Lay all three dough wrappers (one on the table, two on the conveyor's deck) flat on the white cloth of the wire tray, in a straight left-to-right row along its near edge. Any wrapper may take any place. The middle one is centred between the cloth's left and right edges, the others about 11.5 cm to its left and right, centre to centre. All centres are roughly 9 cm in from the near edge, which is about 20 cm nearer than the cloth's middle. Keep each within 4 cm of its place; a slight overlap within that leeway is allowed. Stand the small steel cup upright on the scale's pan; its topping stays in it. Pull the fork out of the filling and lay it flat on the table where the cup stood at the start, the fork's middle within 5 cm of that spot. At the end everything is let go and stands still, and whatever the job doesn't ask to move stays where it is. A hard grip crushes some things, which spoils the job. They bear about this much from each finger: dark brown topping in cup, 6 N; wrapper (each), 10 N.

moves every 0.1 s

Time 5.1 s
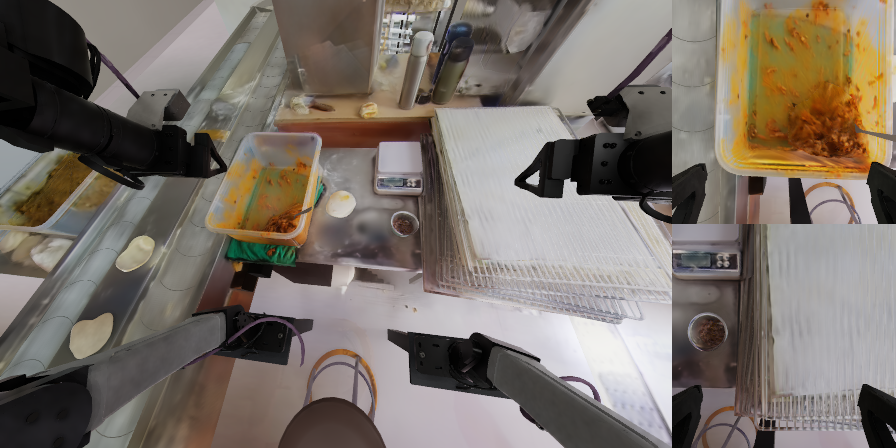C564 R582564300506589544599500487090 L434566318505589546600499491090

R492511503501504500500 L507505499497493497491
R484522506501509500500 L515511499494485494491
R478529508502513500500 L521516498492479492486
R479526510505516499500 L521520497490474491491
R483522513507520498500 L518520496489471491486
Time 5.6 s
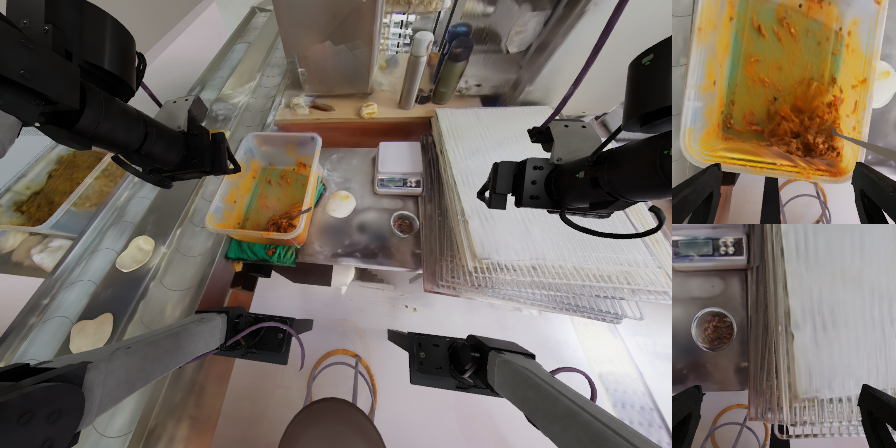C564 R573576301508591541598500481090 L442570318506591541599491506071

R484522514508521498500 L517519495489470491491
R485522515508522498500 L517520495488469491486
R486523514508522498500 L517520494488469491491
R486523514508522498500 L517520494488469491487
R485525515508522498500 L518520493488470492491
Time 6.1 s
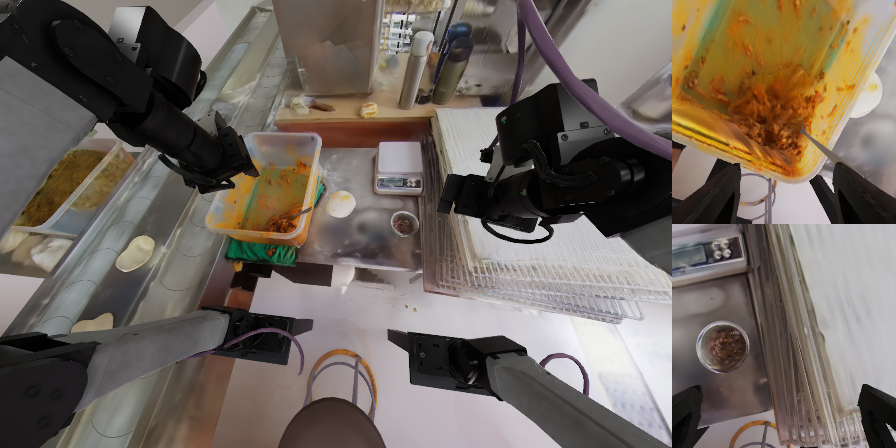C564 R563588304518589542593498464090 L451577318507595530591482538049

R485527515507522498500 L517518492485472491495
R484528515507522497500 L516518492483474490500
R484527514507522497500 L516516492482475488500
R484528514507522497500 L519511493483477487500
R485528513506522497500 L521508492483478486500
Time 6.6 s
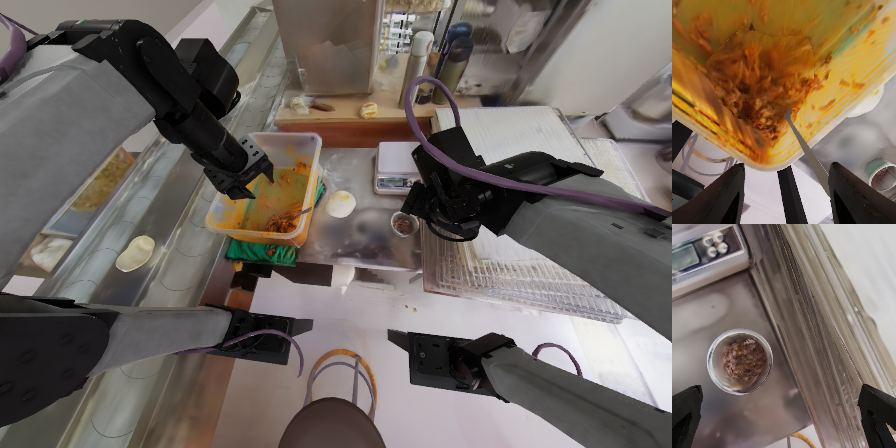C564 R553601309528588539584497446090 L457584318512598515573482566047

R485528512506522497500 L522508492483479486500
R485528511506521497500 L523509491482479486500
R485525510507520497500 L522509491482480486500
R491514509507516497500 L517505491486484489500
R492509510507514497500 L515503492488486491500
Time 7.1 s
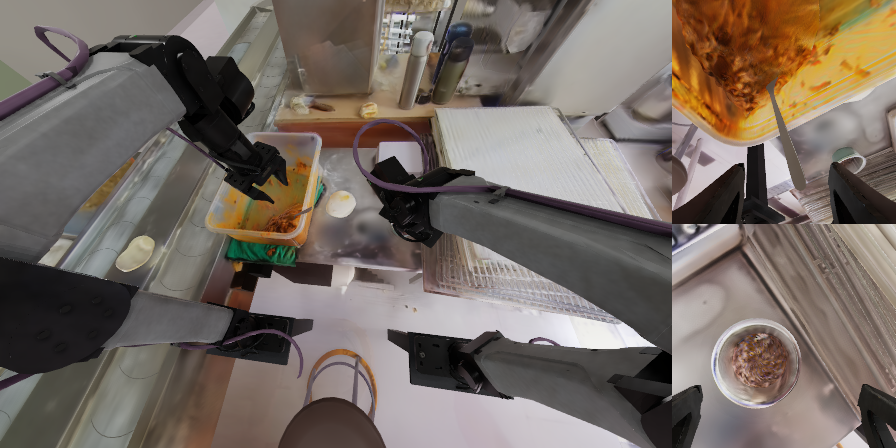C564 R546615311537587533572496431090 L464589318525597502554484583047

R493504511507512497500 L513502492489488492500
R492505511506510497500 L511504492488489493500
R493505508505509497500 L510505493488490493500
R496503506504507497500 L508504493490492495500
R499498505504505496500 L508504492490492495500
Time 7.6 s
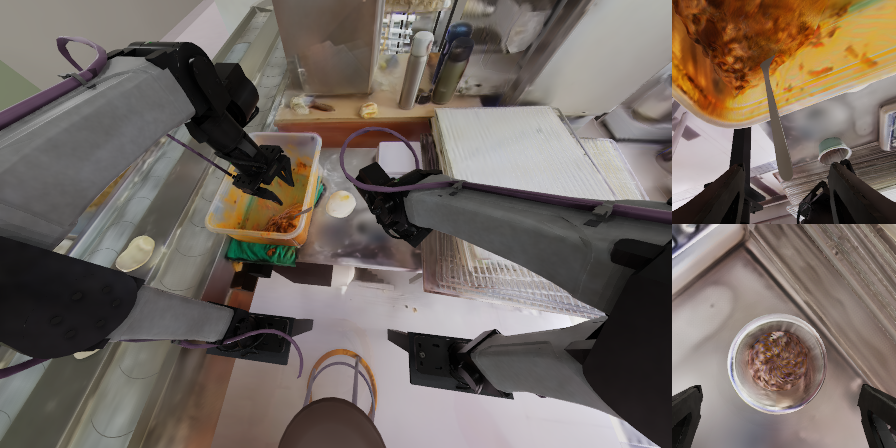C564 R542619313540585533565499424090 L467590317533595498544487589047

R501495504503504496500 L508505492490491495500
R502494503503502496500 L509506492489491494500
R503494502502502496500 L509508493488491494500
R503495501501501496500 L509508494489491494500
R503495501501501496500 L506506494491492495500
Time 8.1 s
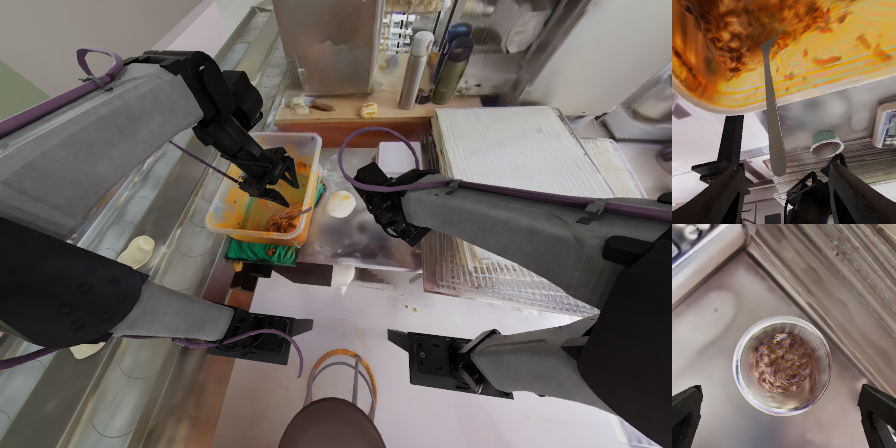C564 R542619314541585534563501422090 L470592316539592494536491593047

R503496501500500496500 L504504494493494497500
R503497499500500497500 L502502494494496498500
R503499499 L500501495495497499500
R502500498 L500501494495498499500
L500501494495498499500
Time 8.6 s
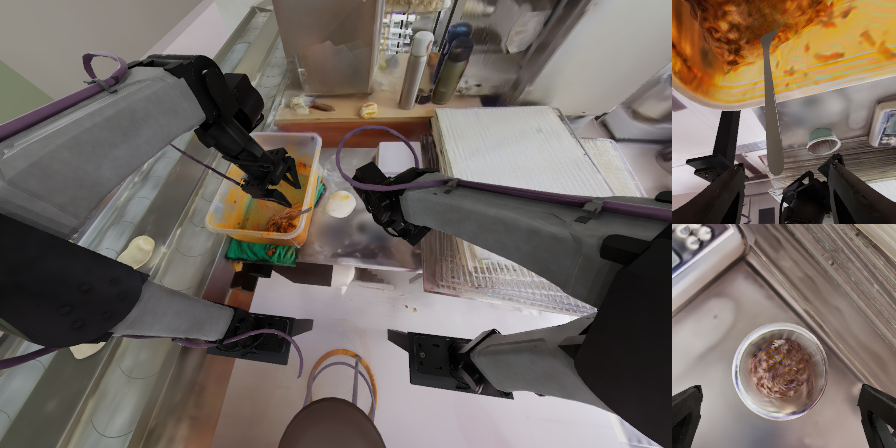C564 R542618314544583535563499422090 L471592316541591493534492594047

L499502494495498499500
L499502494495498500500
L498501495496499500500
L499501496
L499500498
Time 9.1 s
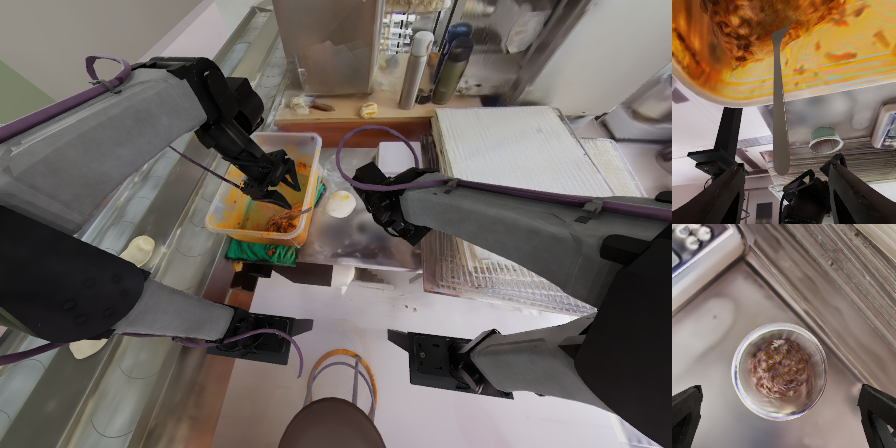C564 R542618314544583534563499422090 L471593315541590490532496595047

hold
hold
hold
hold
R499512499
R498523499
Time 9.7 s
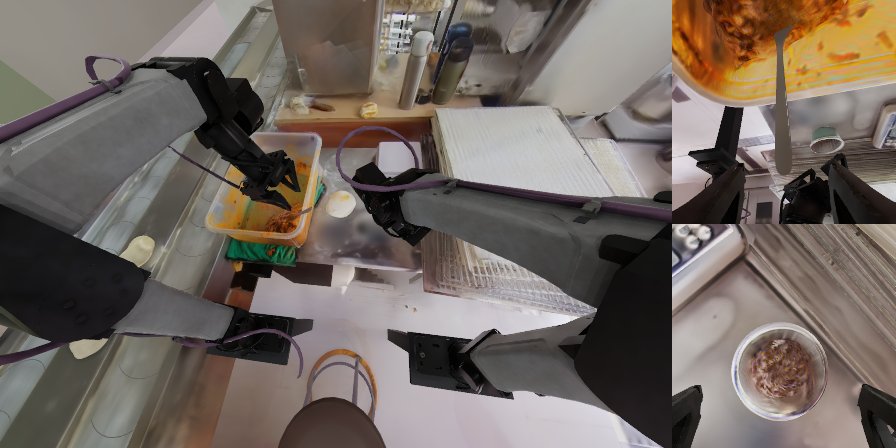C564 R542619314544583535563499422090 L471593315541590489532497595047

R498532499 L505509498499500501500
R498537501 L510518495498499502500
R504534508 L514527494
R509530515 L517530497
R510520516 L514522502
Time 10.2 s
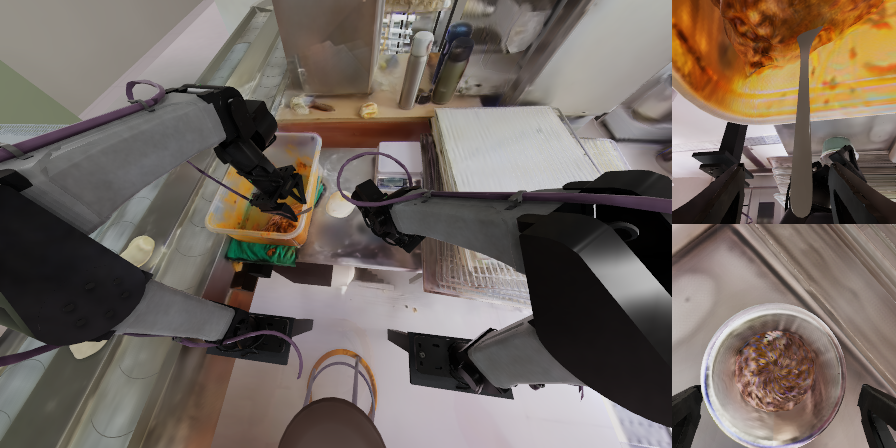C564 R544631314545583534563498422090 L474601311540590484531503595047

R510512514 L510513506504498500500
R505506509501499501495 L507504508505499500495
R502505505500499501495 L505501507504499500495
R502506502499499500494 L504500504503500500494
R502506500498499500494 L504500503503500500494
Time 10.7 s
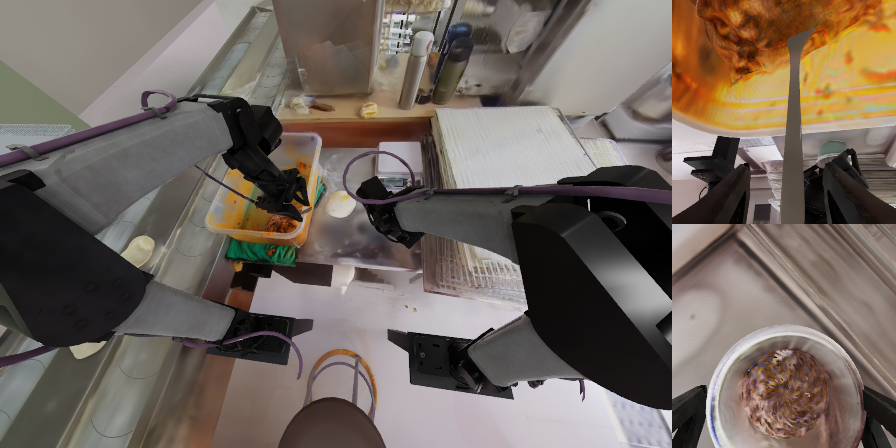C564 R545632317544583536563501422083 L475604312540590486530501595039

R502506500498500500494 L504500502503500500494
R503506500498500500494 L504500502502500500494
R502505500498500500494 L503500501502500500494
R501503500499500500494 L501499501502500500494
R500503499499500501495 L500499501501500500494
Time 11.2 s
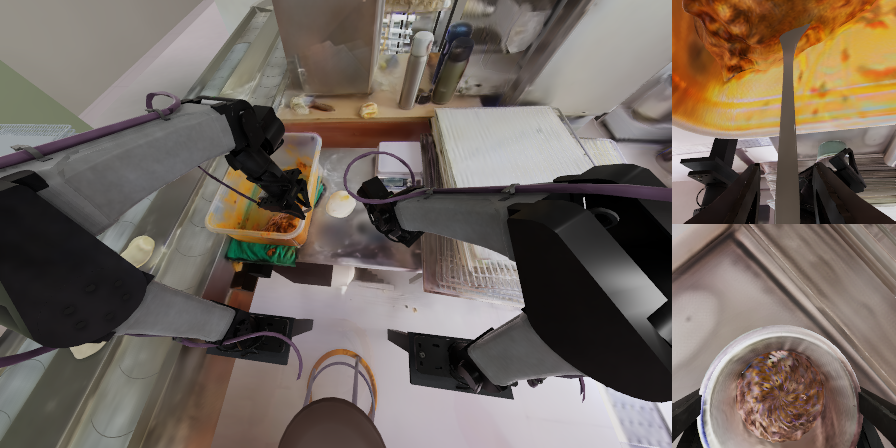C564 R545633318544582535563500422077 L476604312541590487530500595028

R500503499499500501495 L500498500501500500494
R500503499499500501507 L500497500501500500494
R500503498 L499497500501500500494
R500503498 L499498500501500500494
R499503498 L499498500501500501494
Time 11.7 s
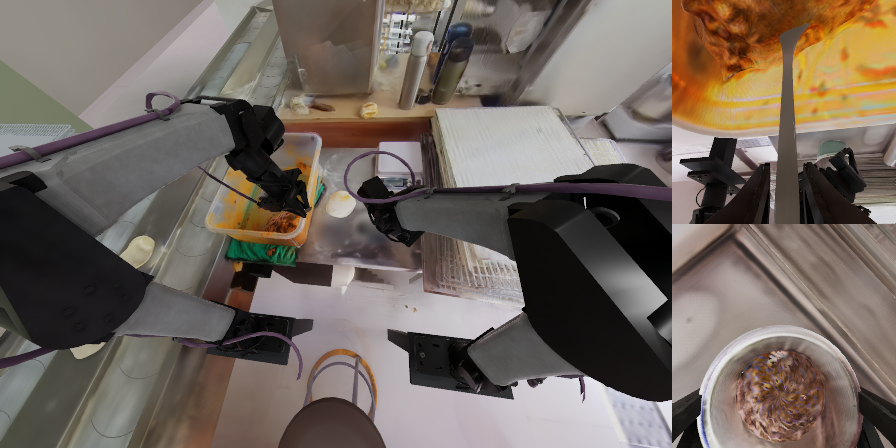C564 R546633318544582536563500422077 L476604312541591487530500595017

R499502498 L499498500501500501494
R499502498 L499499500500500501494
R499502498 L500500500500500500495
R499502498 L500500500500500500495
R499502498 L500500500500500500495
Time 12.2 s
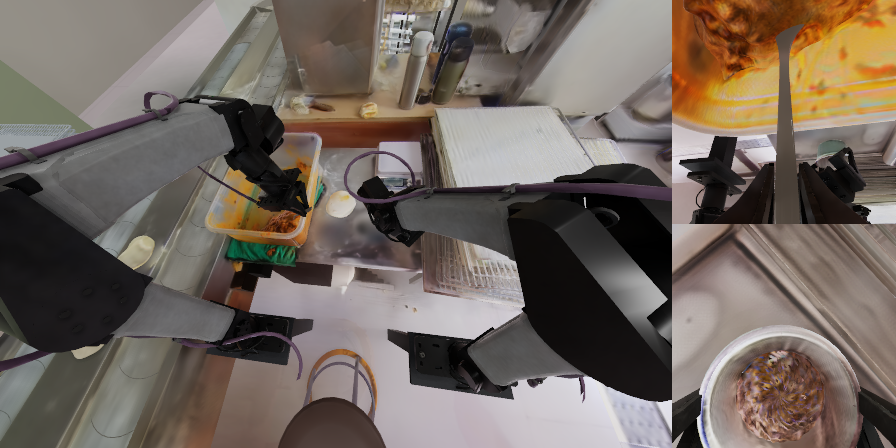C564 R546633318544583536563500422077 L476604312540591488530499595013

R500491498 L502487499500500500507
R500480498 L505474498
R500469498 L507467498502501503500
R500459498 L506466497504502506500
R500460502 L502474495507503511500
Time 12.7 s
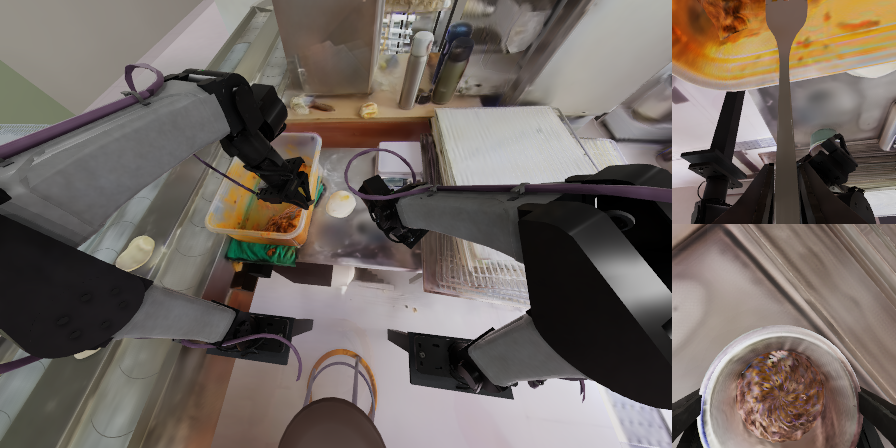C564 R546631315543585530563495423077 L479595313539592490532497595013

R499463508505500499500 L498480497510503515500
R500469510507500499500 L493487499509501514500
R500473510507500499500 L491489501510501514500
R500473511508500499500 L492491503510501513500
R499473512509500499500 L495491503510502513500
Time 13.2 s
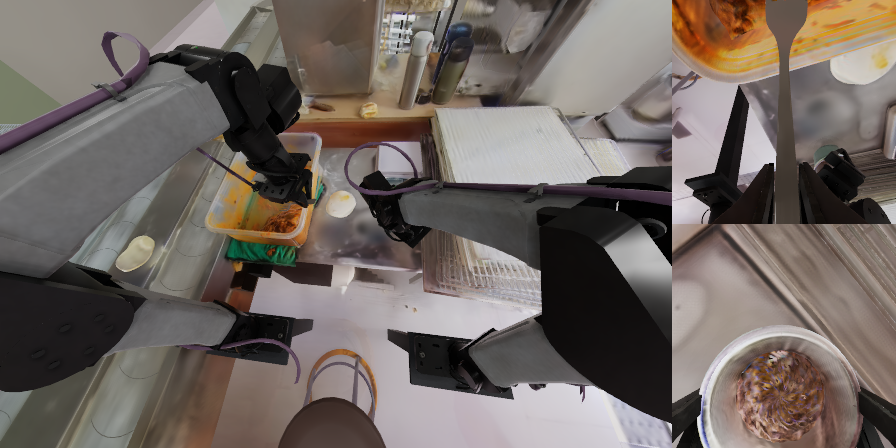C564 R545628314543586529563494423077 L479591311523597499538492592013

R499475513508500499500 L496489504512503514500
R501482510507500498500 L495488505513503515500
R503491506504500497500 L495490505511502513500
R503498501 L494492505508500509500
R502501500 L493495505505499505500
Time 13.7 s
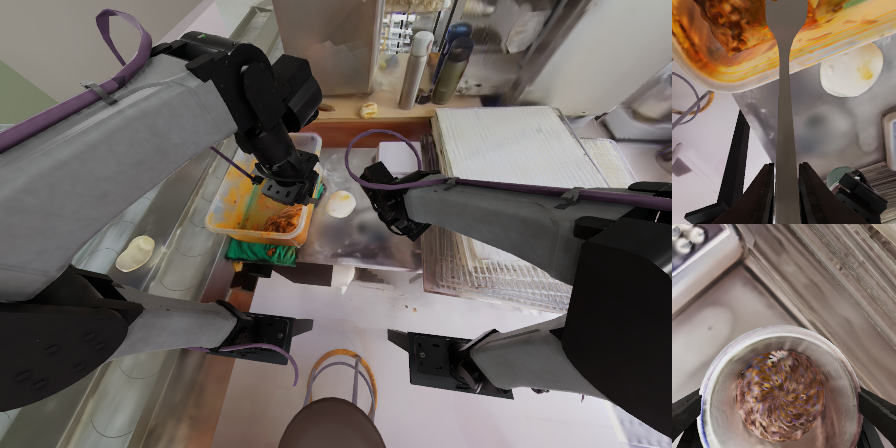C564 R545622318543583535563499422077 L480588311510599509544487589013

R501502499 L494496505503499503500
R501502499 L496496504503499502500
R500502499 L497496503
R500503499 L498496503
R500503499 L499497502
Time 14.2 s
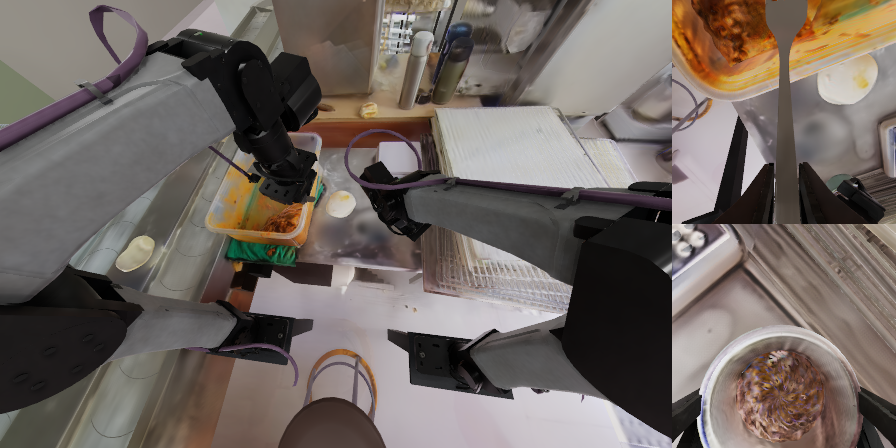C564 R546622318544583535563499422077 L478587312507599512543486589013

R500503499 L500498501
R500503499
R500502498
R500502498
R500502499
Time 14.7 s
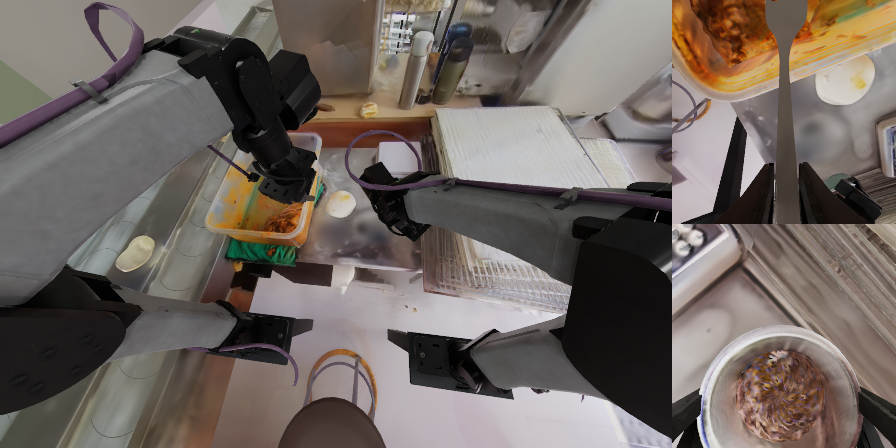C564 R546622318544583535563499422077 L478587312507599513543486589013

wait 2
R501496514499496500500
R502492528499491500500
R501489541500486501500 L510504499501508503500
R500488550500484502500 L520509498502515506500
R496490552499481502500 L526512498502522508500
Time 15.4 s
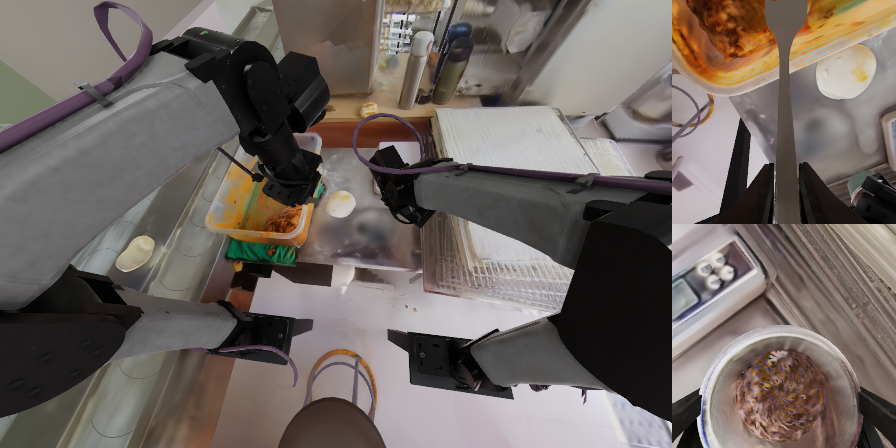C564 R549619327542582539570498429077 L482587311506599513550485585013

R494492552499480502500 L528516502502525510500
R493493552499477502500 L524519505503525511500
R493494553499475502500 L522518506503526511500
R493495554500474503500 L521517505503526511500
R492497556500473503500 L522516506503526512500
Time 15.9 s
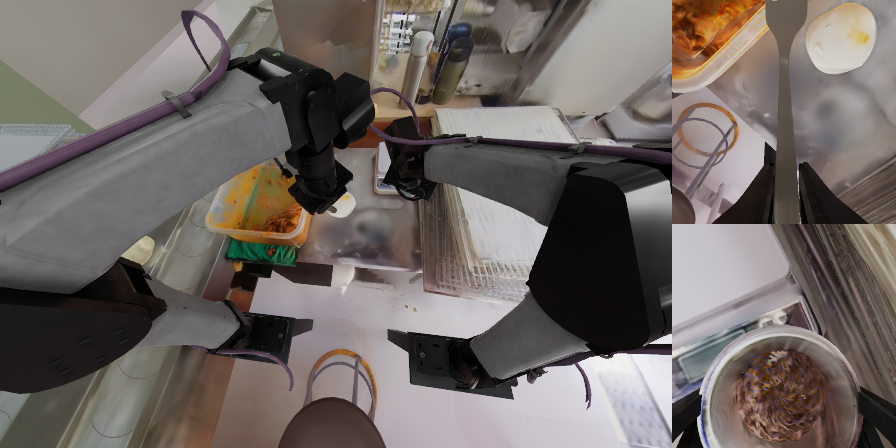C564 R551617345532583545585496447077 L492591310499599515575490566013

R491497556501473503500 L523520506502527512500
R490497557501473503500 L524523505502527512500
R490497557502474503500 L524529505503526510500
R490496557502475504500 L526532505505525508500
R491496556502475504500 L526534505507524506500
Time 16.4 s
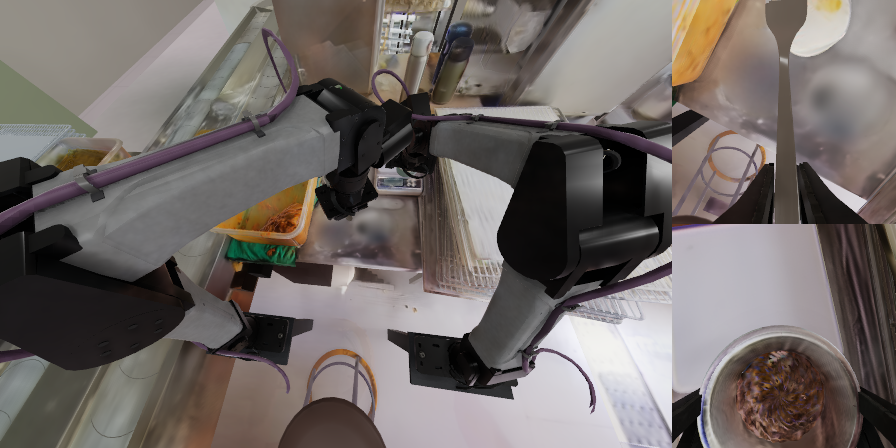C564 R551617364519584551596496471077 L502597309495598520592496539013

R491496554502475504500 L525537504507523505500
R491498548501474503500 L524537505508524504500
R491500544500472503500 L524534507509525502500
R491513535500478503500 L525533508510527501500
R490525529500484504500 L526531508510528500500
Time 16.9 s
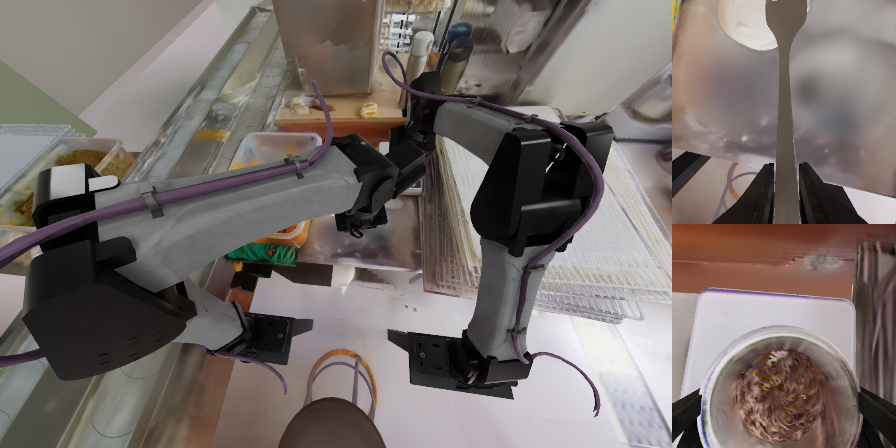C564 R553617381506584555600496494077 L509609308499596528599498511013

R489527517499490504500 L529529508511528499500
R489521513500493504500 L532529507512529499500
R490507511502495504500 L533529507512529498500
R490507508502495504500 L534531506512529498500
R490507508502496505500 L533530507512529498500
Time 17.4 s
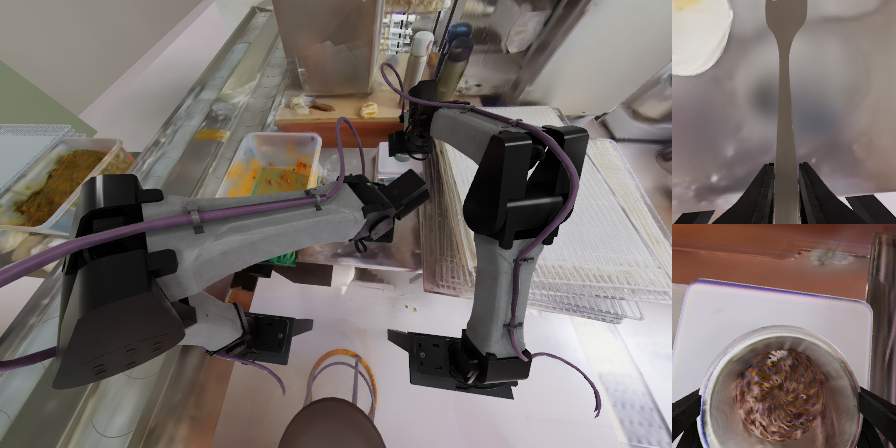C564 R553622383505585553600496498077 L518618307512592536597496477013

R490507508502496505500 L532530506512529499500
R491507508502496504500 L531529505511526499500
R491507508502496504500 L530528504510523499500
R492506506501497504500 L533529503507517498500
R494506504500498503500 L534529502505511499500
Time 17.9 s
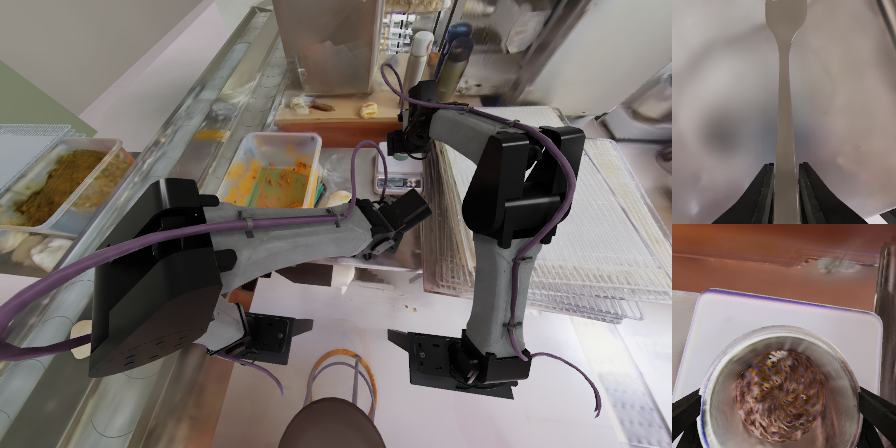C564 R551622385501583556600498501077 L528627307522589540588499452013

R496506501 L531527501503506499500
R497506499 L528521502503504498500
R499506497 L525515504503502497500
R499506497 L521513505503501497500
R500506496 L518514505503501498500
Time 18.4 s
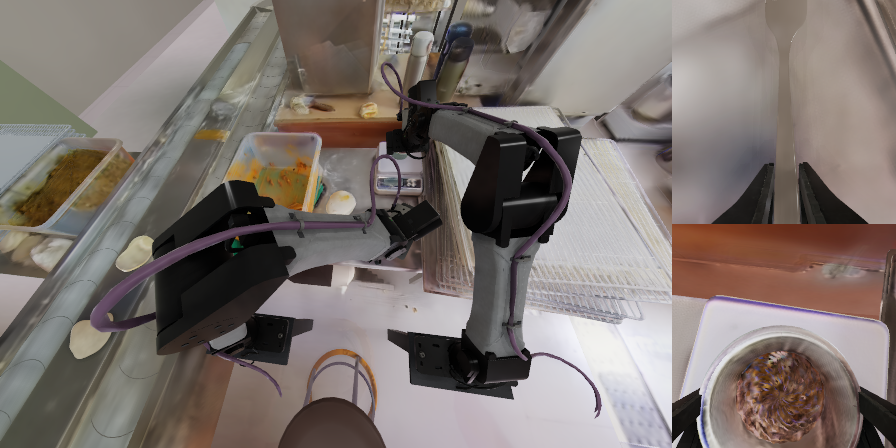C564 R550622386500582557600499502077 L535633306524589540586500449013

R500506496 L515514503
R500506496 L514514503
R500506496 L514513503
R500506496 L512513504
R500506496 L509514504
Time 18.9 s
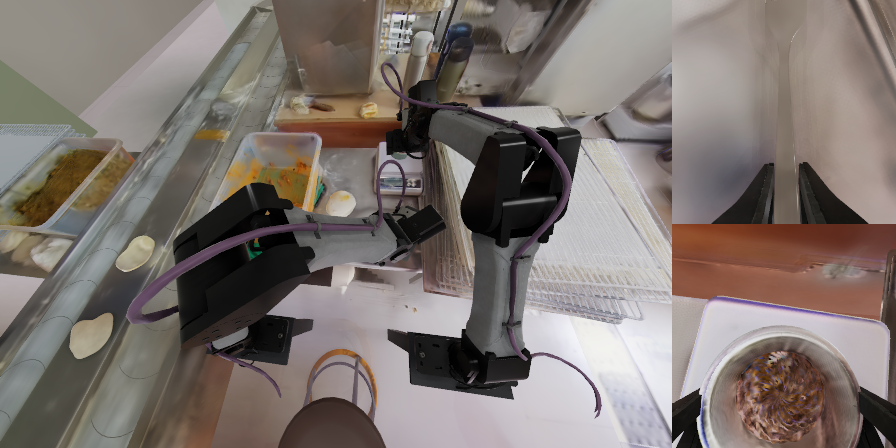C564 R550622386500582557600499502077 L537636306524588540585500448013

R500506496 L508512504
R500505496 L507511504
R501505496 L506509503
R500505496 L506509503
R500505496 L506509503
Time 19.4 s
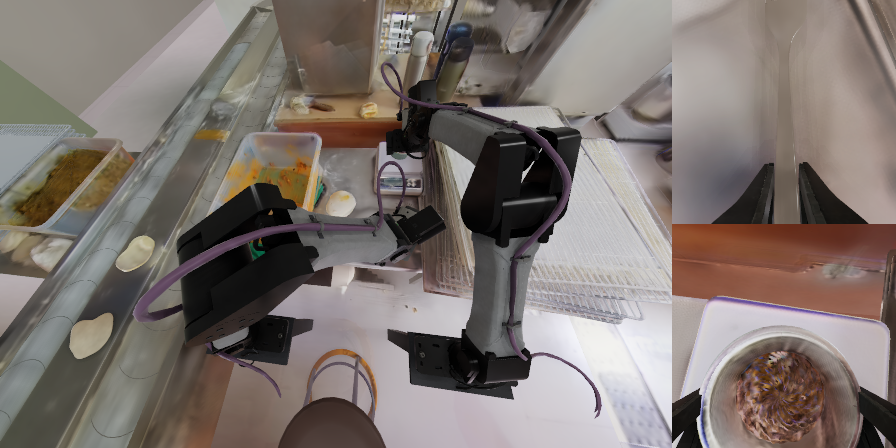C564 R550622386500582557600499502077 L538636307525588540585500448013

R500505496 L506509503
R501505497 L505508502
R501504497 L504504502
R500504498 L503500502
R500504498 L502498501
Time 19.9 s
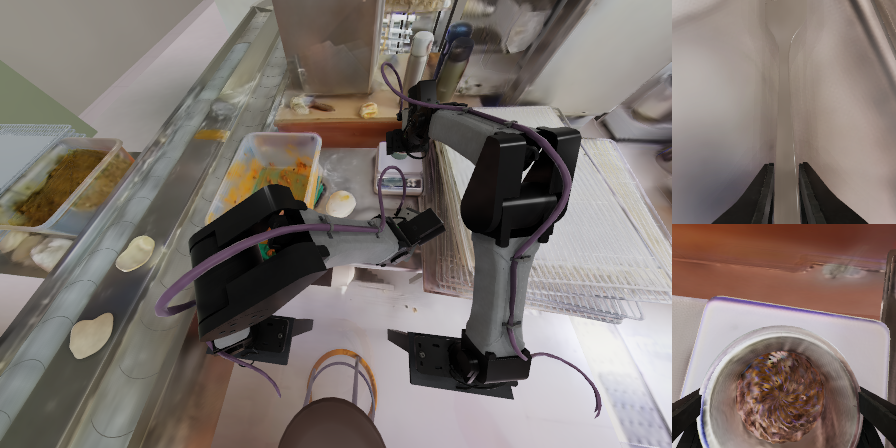C564 R550622386500582557600499502077 L539639307525587541585500448013

R500504498
R500504498
R500504498
R500504498
R500504498
R500504498
R500504498
R500504498
R500503498499500500514 L499500500499500500533
R500503498499500500513 L499499500499500500533
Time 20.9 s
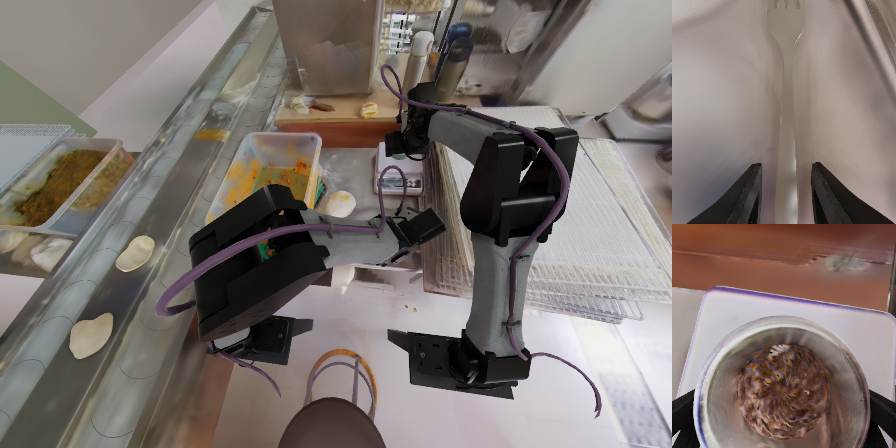C564 R550625384499585553600500502085 L539638307526587542586500448036

R501497500500500500508 L499499499499500500519
R501481508505500500500 L498499499
R501481507505500500500 L487489498
R500481508505500500500 L477478497
R500480508505500500500 L471471496
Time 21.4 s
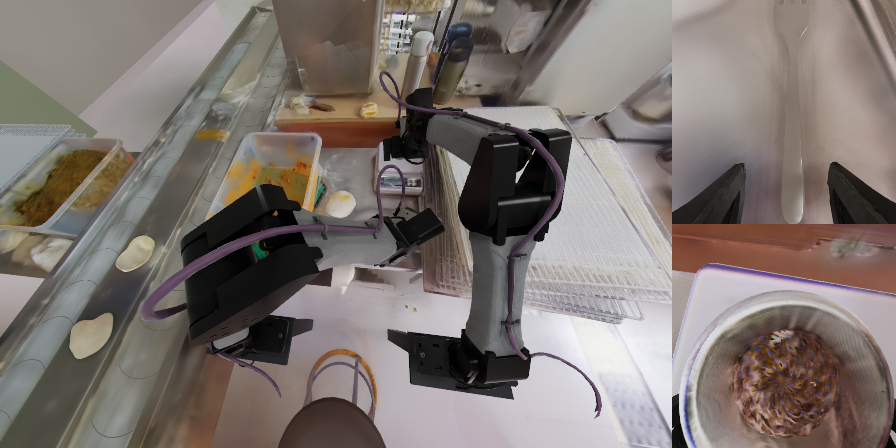C564 R550627383499586551600500502088 L537636306525587541586500448046

R500463497505500500500 L460464498499498500500
R499445486505500500500 L451464502499496500500
R487435473505497500500 L440466502497491502507
R477426467507495499500 L437466501496487503507
R480427487513496499500 L455477498496490503508
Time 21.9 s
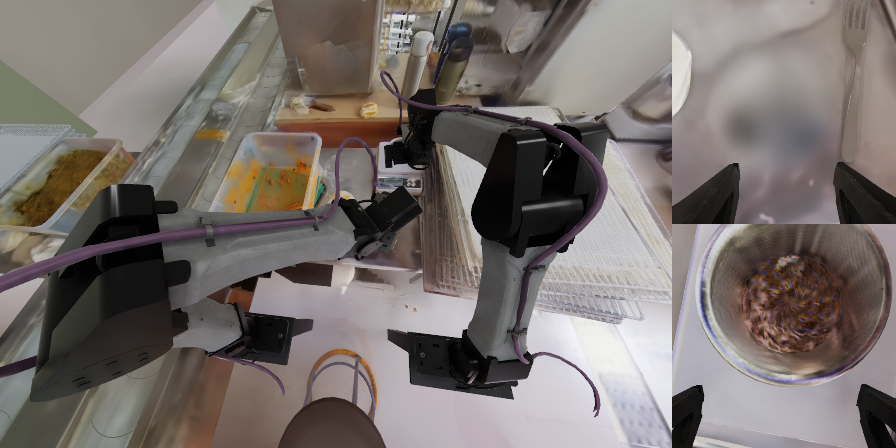C564 R548624370498591542600500504088 L521620309523587545590498457054

R473434496517494500500 L459482496496490503505
R472446498517494500500 L457487496495489504500
R471458492516494500500 L451484498495487504500
R467458494517493500500 L448478499496486503505
R464454498520493501500 L449476498496486503505
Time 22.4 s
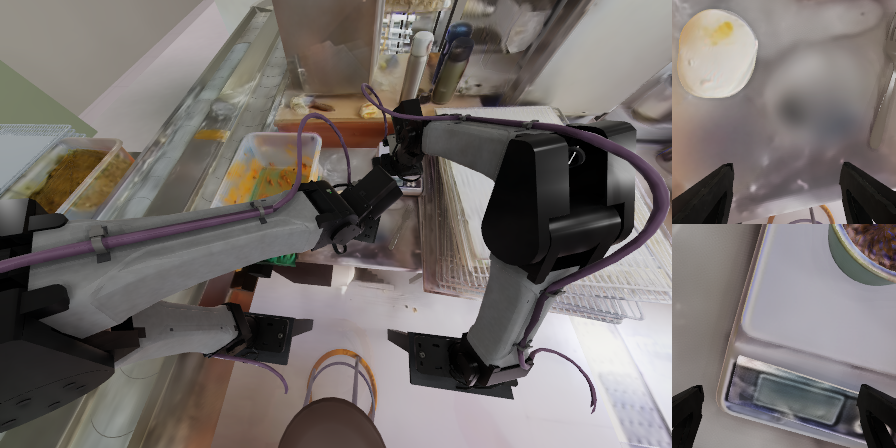C564 R537624358494592538599501513088 L508611309516588544596497471060

R465451502522493502500 L449478497496486504500
R466452502522494502500 L449480497496487504500
R466453502522494503500 L449479498496487503500
R466455502521494503500 L451477498497487502500
R464457501521493503500 L450483499497486502509
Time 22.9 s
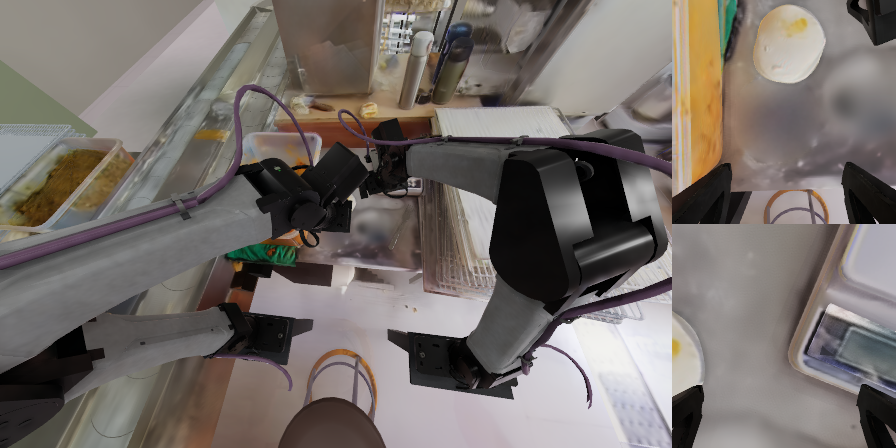C564 R525627346489592538597501524088 L491603310507590543599498487064

R463458501521494504500 L450489498497486502509
R464458502521494504500 L451495498496486501505
R465461504521495504500 L449500497496486501505
R466464506521495504500 L448504494495487502505
R466468506520496505500 L449506493494488501500
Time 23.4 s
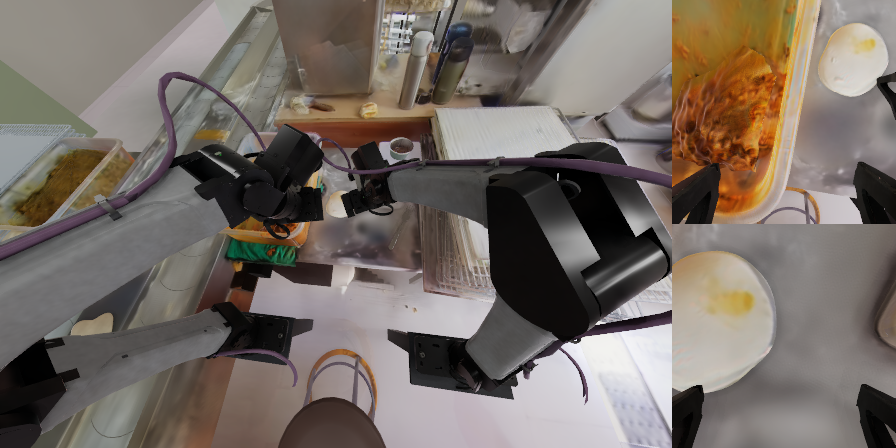C564 R513632335485592537594502534088 L472599313498590543600499509075

R466471505520496505500 L451505493494488500507
R465472506520496506500 L452506492494488500507
R464472507520496506500 L454506492494488500500
R472465516520498506500 L455506491494488499506
R480460524520500506500 L455506491494488499506
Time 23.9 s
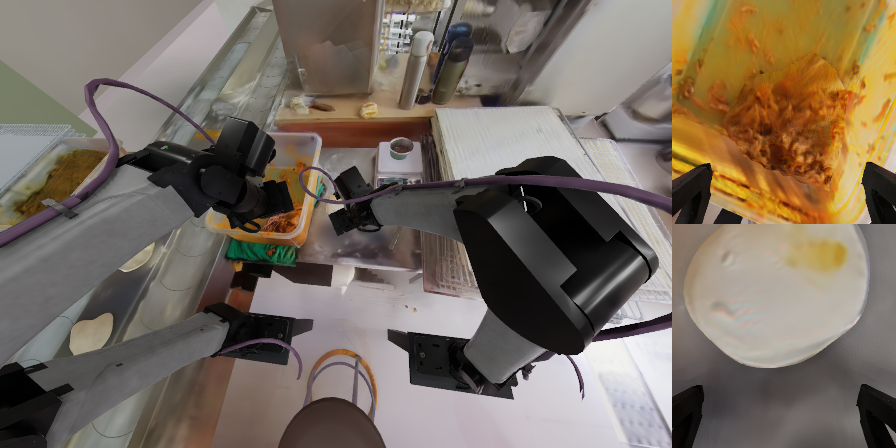C564 R504637326482591537591502541088 L452599314489592538595499531086

R488458529519502506500 L456506491494489498500
R491459528518502506500 L457506490494489498500
R491460527517502505500 L457506489494490498500
R492460526517502505500 L459505488495491498500
R491461524516502505500 L460505487495491497500
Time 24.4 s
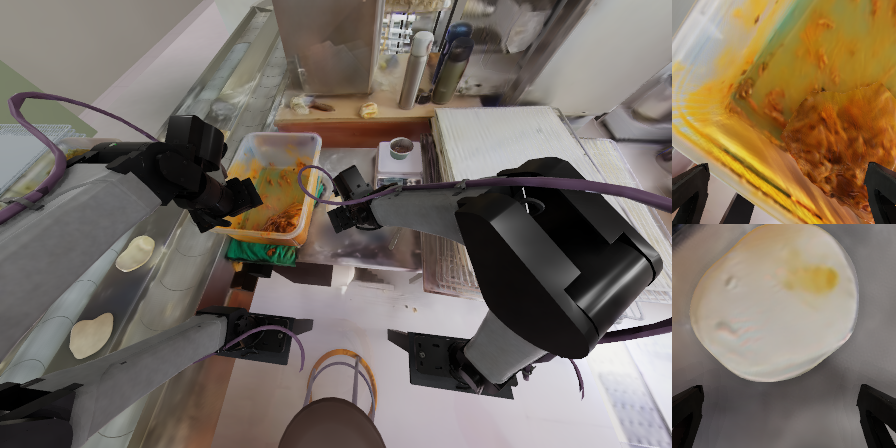C564 R503634329481588543592500540088 L432600313482593532586500550087

R491466520513501505500 L460504487496491497500
R493478513509500504500 L461504486496490497500
R495491506504499502500 L462504487496491497500
R497499502 L462504488496491496500
R498501500 L462504490497491496500
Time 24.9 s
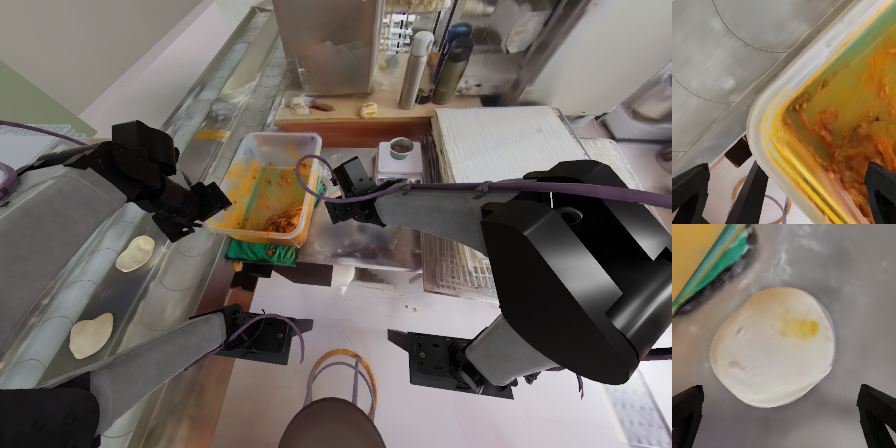C564 R502627333478582552592500539088 L414601309478594524574500567087

R499502499 L462503491498491496500
R499502499 L463503492498491496500
R499502499 L462503493499491496500
R499502499 L462505494499491496500
R499502499 L462507494500490496500
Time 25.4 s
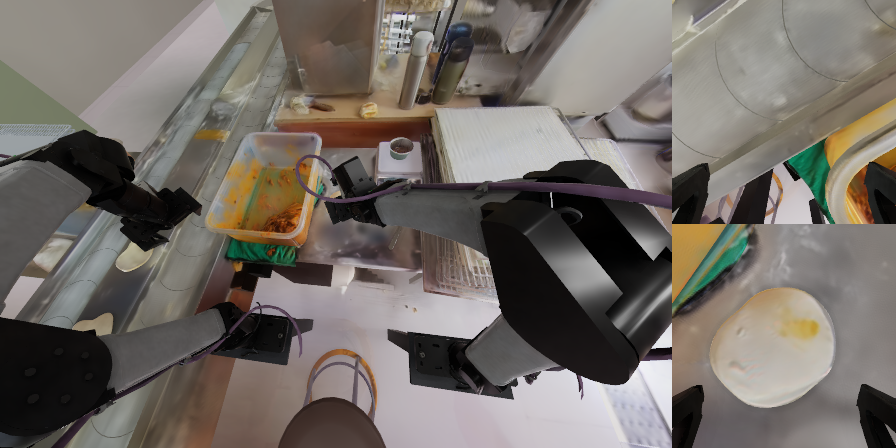C564 R502627333478582552592500539088 L396603305477596516560501580087

R499502499 L462508496500490496500
L461510497501490497500
L460511497502490497500
L460512497502491498500
L459513497502490498500
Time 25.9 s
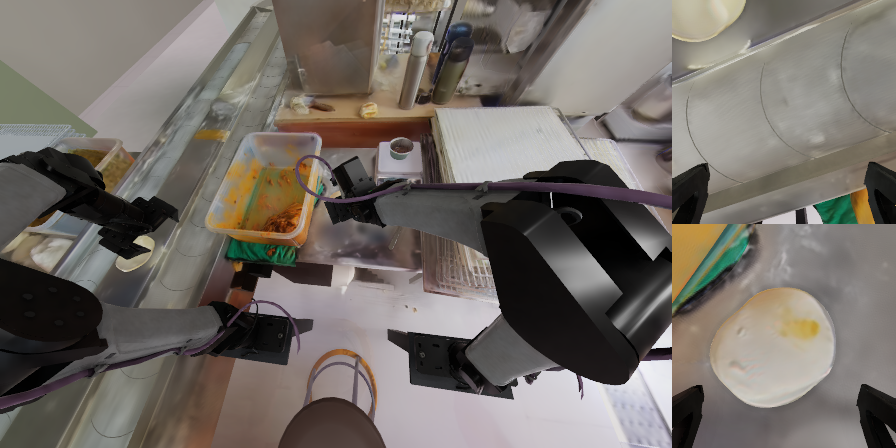C564 R502627333478582552592500539088 L379608301478597510545501589087

L459513498502489498500
L459513498502488497500
L459512497502488497500
L459512496503487497500
L463512495503488497500
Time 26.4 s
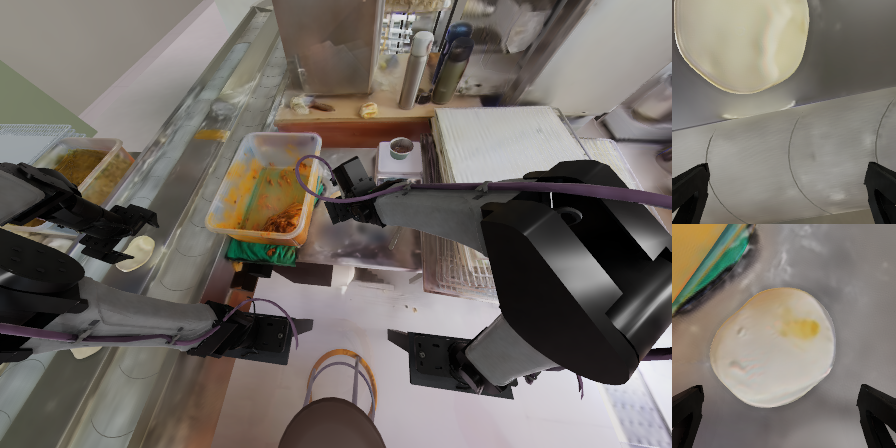C564 R502627333478582552592500539088 L362613299478597505529501596087

L474510497502491498500
L479509498502492498500
L482507498502493497500
L481507497502493497500
L484507495502493497500
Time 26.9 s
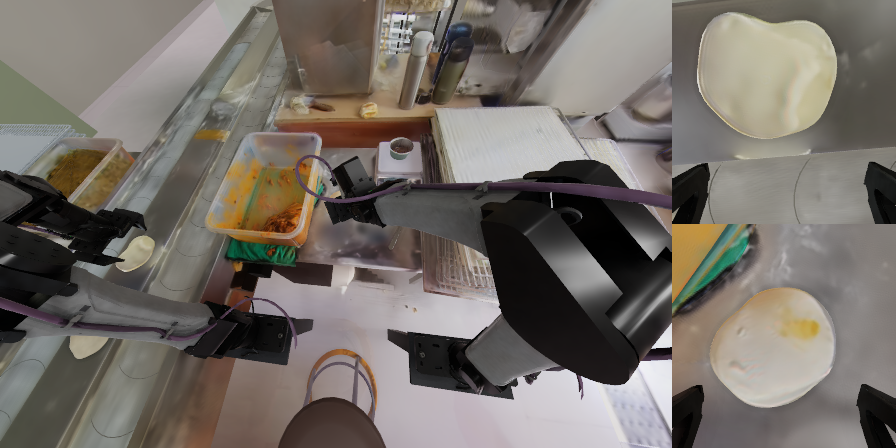C564 R502627333478582552592500539088 L352615298478597504520500598087

L490508495501494497500
L494507496501495497500
L494506497501496497500
L493506496501496497500
L493506495501496497500
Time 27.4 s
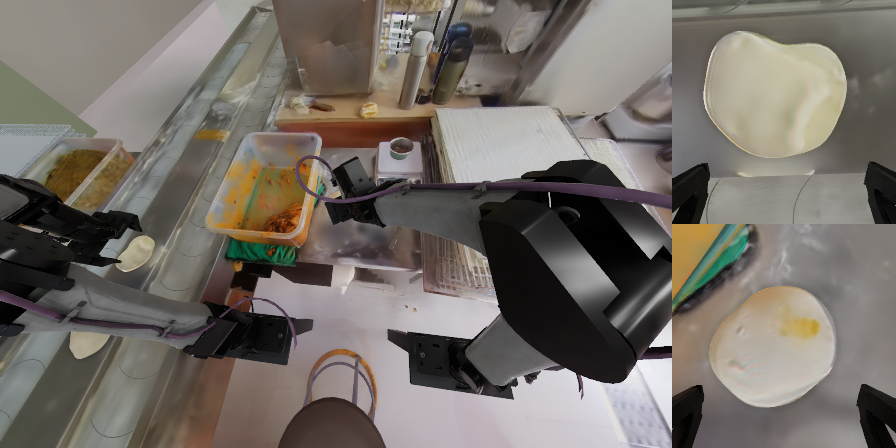C564 R502627333478583552592499539088 L348617298478597504515500599087

L494507495500496496500
L497506495500497496500
L500505496500498496500
L504504495500499496500
L504504495500499496500
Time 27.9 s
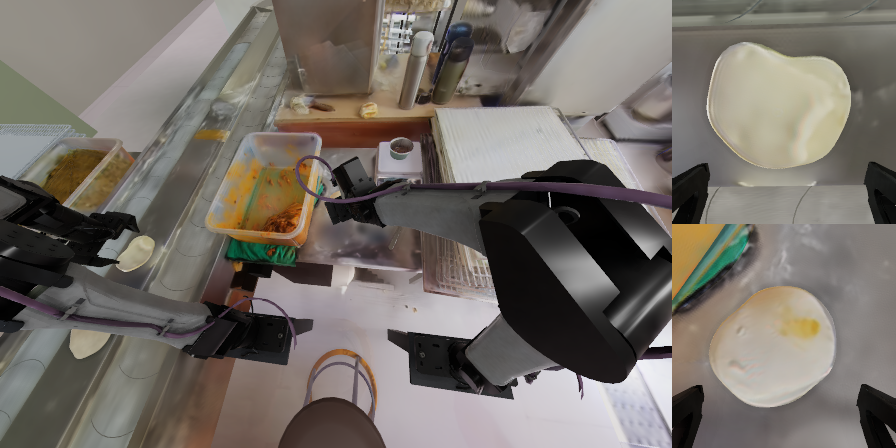C564 R502627333478583552592499539088 L346617298478598503513500599087

L503504496501499497500
L503504496501499497500
L503504497501499497500
L504503498
L504503499
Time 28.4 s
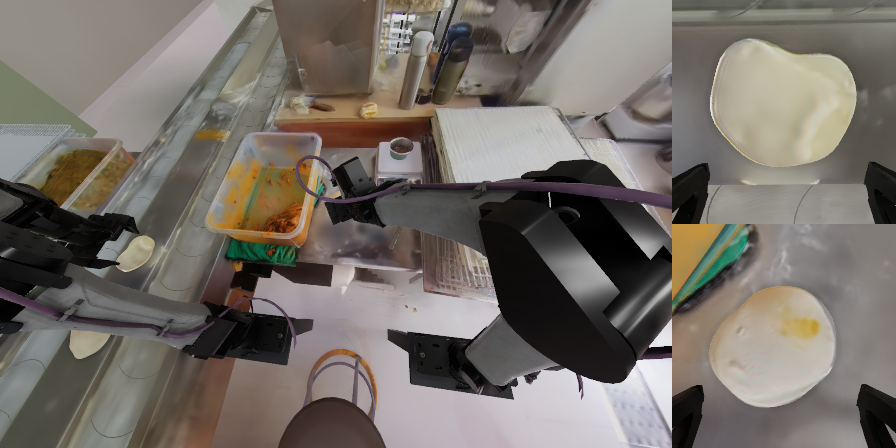C564 R502627333478583552592499539088 L346618297480598504512499599087

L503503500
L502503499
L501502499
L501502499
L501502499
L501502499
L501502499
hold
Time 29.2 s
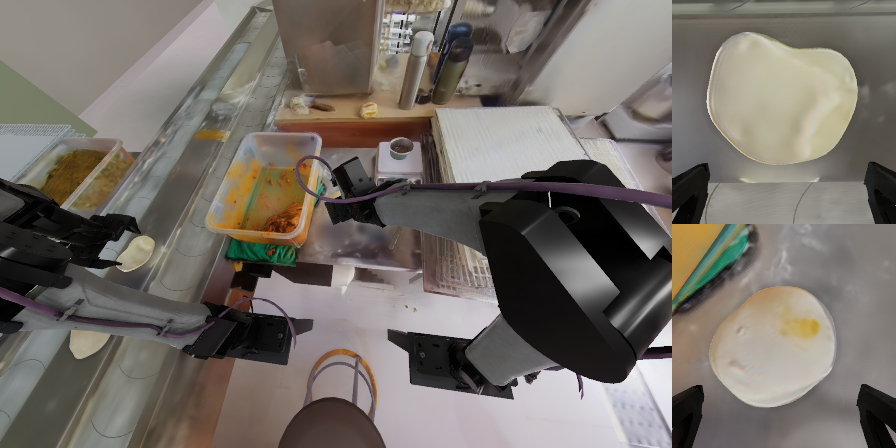C564 R502627333478583552592499539088 L347618297481598504512498599087

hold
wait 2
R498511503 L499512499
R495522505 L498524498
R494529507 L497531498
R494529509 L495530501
